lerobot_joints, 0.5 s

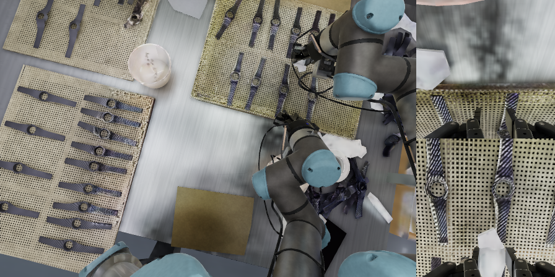R joints 80 -39 55 -117 -91 7, 835 -45 81, 20 0 -98, 0 100 0, 37. L joints 27 -56 107 -171 -66 -36, 651 -50 46, 60 -4 -80, 6 100 -1, 36. Camera 443 226 708, 10 -2 -99, 20 -98 4
{"right_j1.pos": 80.1, "right_j2.pos": -38.9, "right_j3.pos": 54.8, "right_j4.pos": -117.4, "right_j5.pos": -91.5, "right_j6.pos": 7.4, "right_grip.pos": 43, "left_j1.pos": 26.6, "left_j2.pos": -55.9, "left_j3.pos": 107.4, "left_j4.pos": -170.7, "left_j5.pos": -66.2, "left_j6.pos": -36.2, "left_grip.pos": 41}

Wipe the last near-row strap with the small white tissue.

{"right_j1.pos": 78.7, "right_j2.pos": -43.7, "right_j3.pos": 61.0, "right_j4.pos": -116.8, "right_j5.pos": -91.0, "right_j6.pos": 6.1, "right_grip.pos": 0, "left_j1.pos": 24.2, "left_j2.pos": -54.1, "left_j3.pos": 103.4, "left_j4.pos": -167.4, "left_j5.pos": -65.0, "left_j6.pos": -38.5, "left_grip.pos": 41}
